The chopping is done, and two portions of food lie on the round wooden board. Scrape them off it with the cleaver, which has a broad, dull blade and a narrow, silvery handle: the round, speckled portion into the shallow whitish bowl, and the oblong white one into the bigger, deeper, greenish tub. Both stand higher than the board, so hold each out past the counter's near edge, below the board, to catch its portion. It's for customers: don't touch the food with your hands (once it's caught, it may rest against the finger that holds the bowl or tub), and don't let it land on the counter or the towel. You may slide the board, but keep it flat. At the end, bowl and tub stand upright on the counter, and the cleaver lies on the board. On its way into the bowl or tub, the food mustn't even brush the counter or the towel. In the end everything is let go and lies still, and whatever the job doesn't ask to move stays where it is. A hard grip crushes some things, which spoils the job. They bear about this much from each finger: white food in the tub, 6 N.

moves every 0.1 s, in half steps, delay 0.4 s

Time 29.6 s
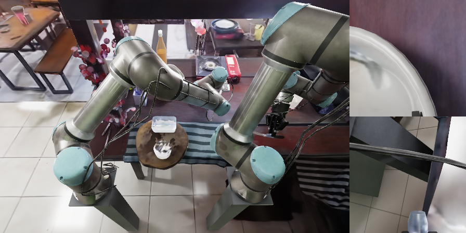C550 R627700384482580443480554582019 L556712461500594534500534406003

R517554522560496480490 L498502498
R514550516546496484490 L498502498
R507548511529498490490 L498502498
R505548507517498494490 L498502498
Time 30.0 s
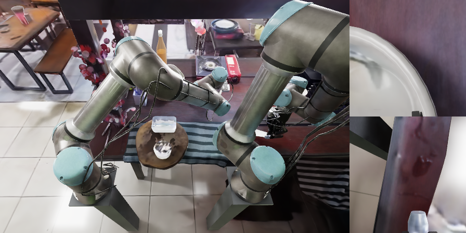C550 R630708388492597476482522596019 L556712461500594534500534406003

R501540504510500497490 L498502498
R500534502 L498504498
R498522500502500500540 L498502498
R498514500502500500540 L498502498
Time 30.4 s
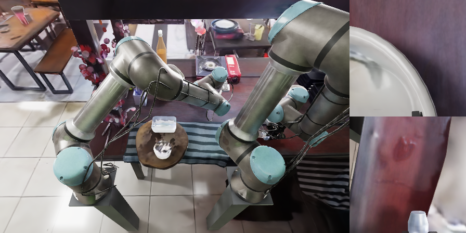C550 R632714390500600497482503598019 L556712461500594534500534406003

R498506500502500500540 L498502498
R498504500500500500540 L498502498
R498502500500500500540 L498502498
R498500500500500500528 L498502498
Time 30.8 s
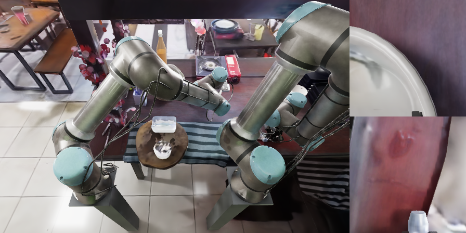C550 R632719390501600500482500598019 L556712461500594534500534406003

R500500502500500500514 L498502498
R500500502500500500507 L498502498
R500500502500500500505 L498502498
L498502498
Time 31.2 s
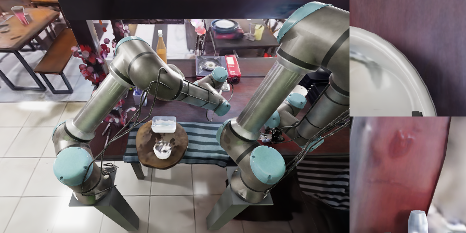C550 R632719390501600500481500598056 L556712461500594534500534406003

L498502498
L498502498
L498502498
L498502498
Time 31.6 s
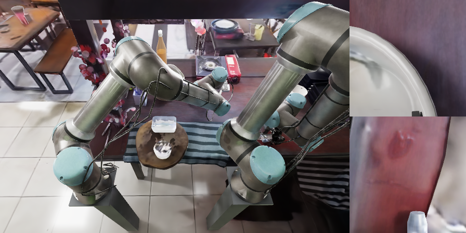C550 R632719390501600500481500598066 L556712461500594534500534406003

L498502498
L498502498
L498502498
L498502498
L498502498
L498502498
L498502498
L498502498
L498502498
L498502498
L498502498
R500504498 L498502498
R500510498 L498502498
R499514496500500502500 L498502498
R499518496 L498502498
R500516498500500502493 L498502498
R500514500502500502493 L498502498
R500508500502500500460 L498502498
R500504500502500500460 L498502498
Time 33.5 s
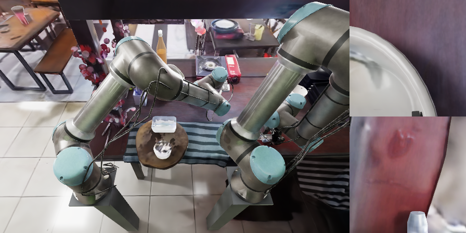C550 R632720390500600500481500598066 L556712461500594534500534406003

R500502500500500500460 L498502498
R500502500500500500460 L498502498
R500500500500500500460 L498502498
R500500500500500500464 L498502498
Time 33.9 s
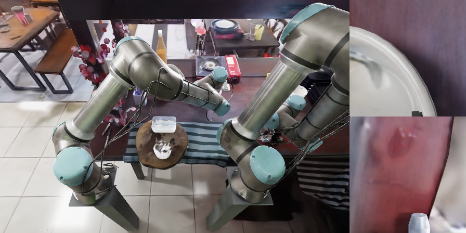C550 R632722390500600500481500598061 L556712461500594534500534406003

R500500500500500500476 L498502498
R500500500500500500480 L498502498
R500500500500500500481 L498502498
R500500500500500500481 L498502498
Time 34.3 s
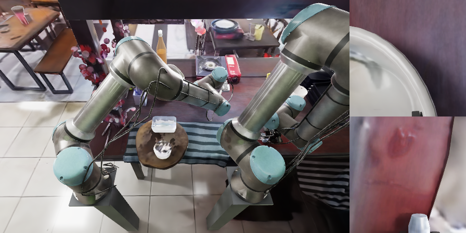C550 R632722390500600501481499598022 L556712461500594534500534406003

L498502498
L498502498
L498502498
L498502498
L498502498
L498502498
L498502498
L498502498
L498502498
L498502498
R500494498 L498502498
R500488498 L498502498
R499470496 L498502498
R501454496 L498502498
R499440494498500500490 L498502498
R499430494494500501490 L498502498
R497428490486502504490 L498502498
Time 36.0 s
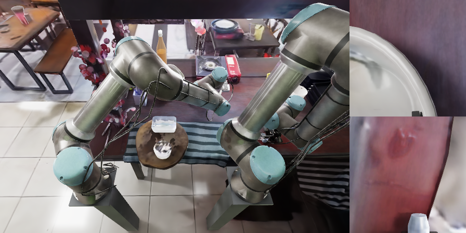C550 R632722390500600501481499598020 L556712461500594534500534406003

R495428491477502507490 L498502498
R490430487463502511490 L498502498
R488434483451504512490 L498502498
R483438480438504516490 L498502498
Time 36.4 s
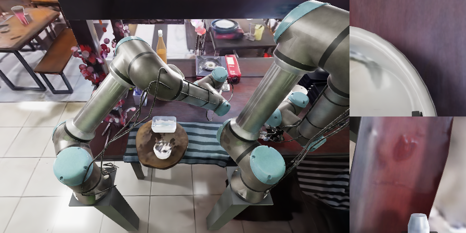C550 R632715389499600500481500598020 L556712461500594534500534406003

R481440478428504519490 L498502498
R479440478422504520490 L498502498
R477442479418504523490 L498502498
R477442479416504523490 L498502498
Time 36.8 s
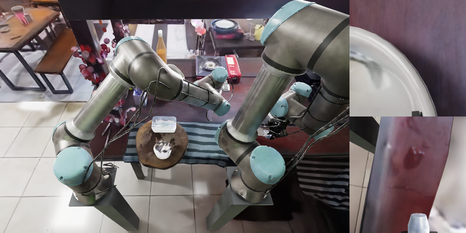C550 R631708387495599486482513598020 L556712461500594534500534406003

R477442479414504523490 L498502498
R477442479416504523490 L498502498
R479444480418502521490 L498502498
R482452484432502517490 L498502498
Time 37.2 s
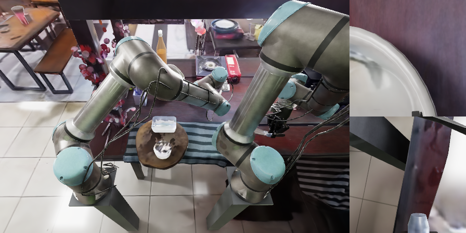C550 R628701384486589456482541589020 L556712461500594534500534406003

R486462488445502513490 L498502498
R491474493465500509490 L498502498
R496484497478500505490 L498502498
R498490498488500504490 L498502498
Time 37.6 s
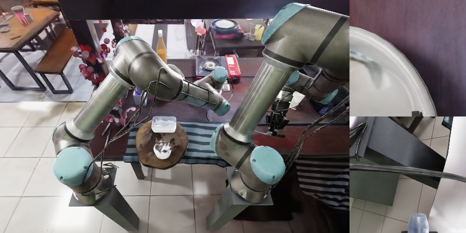C550 R625695381477567429478567571020 L556712461500594534500534406003

R500496500 L498502498
L498502498
L498502498
L498502498
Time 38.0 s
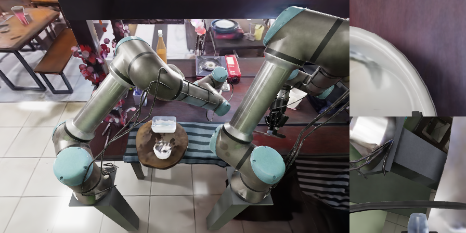C550 R624691380474552419475578558020 L556712461500594534500534406003

L498502498
L498502498
L498502498
L495490495
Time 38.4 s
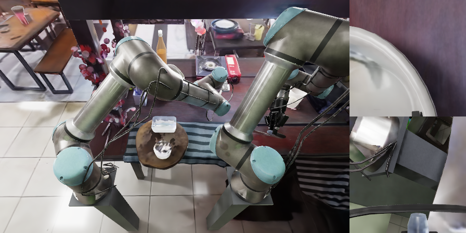C550 R624691380473550418474579556020 L556712461500594534500534406003

L493476491
L486440482
L480404472
L479370462
L474352453
L461360432
L451374414
L432408382
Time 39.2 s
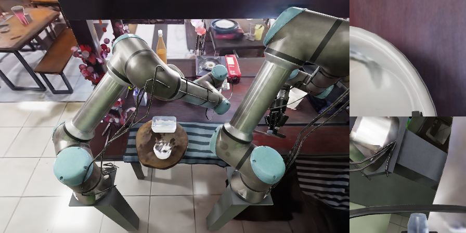C550 R624691380473550418474579556020 L555708460500594534500534406003

L419436357
L408460336500498500498
L403474323
L398484315
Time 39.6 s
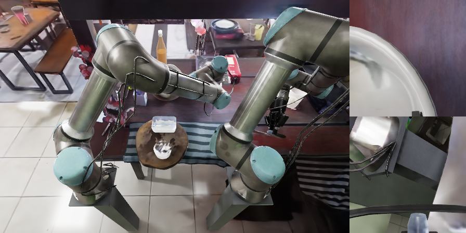C550 R624691380473550418474579556020 L550692452500594534500534406003

L395488312502496500498
L393490310
L391492310
L391494310
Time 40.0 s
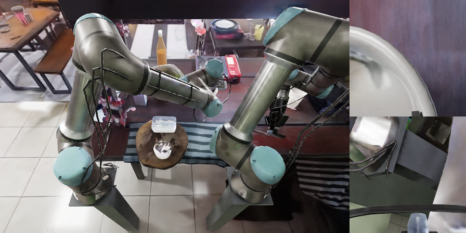C550 R624691380473550418474579556020 L540686434499594534500534406003

L391494310
L391494310500498498498
L391494310
L393496310
